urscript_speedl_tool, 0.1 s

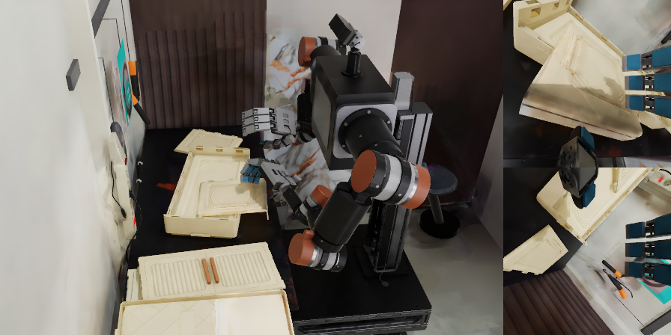R 16 1132 1878, -76 55 34, 60 80 5, 69, tips -100 -55 142, -119 -140 144, -91 -156 141, -64 -171 138. L 49 1218 1618, -51 86 4, -71 -44 55, 70, tips -102 54 141, -116 142 143, -88 157 142, -56 165 137. Camera 1322, 0 56 83, 100 0 0

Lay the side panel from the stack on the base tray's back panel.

speedl(in_tool([0.000, 0.000, 0.000, 0.00, 0.00, 0.00]), a=5) # right
rq_move(128) # right
set_thumb([0.000, 0.000, 0.000]) # right
set_index([0.000, 0.000, 0.000]) # right
set_middle([0.000, 0.000, 0.000]) # right
set_ring([0.000, 0.000, 0.000]) # right
speedl(in_tool([0.021, 0.050, -0.004, 0.52, -0.26, -0.01]), a=5) # left
rq_move(130) # left
set_thumb([0.009, 0.002, -0.001]) # left
set_index([-0.007, 0.011, 0.001]) # left
set_middle([-0.006, 0.011, 0.002]) # left
set_ring([-0.008, 0.014, 0.004]) # left
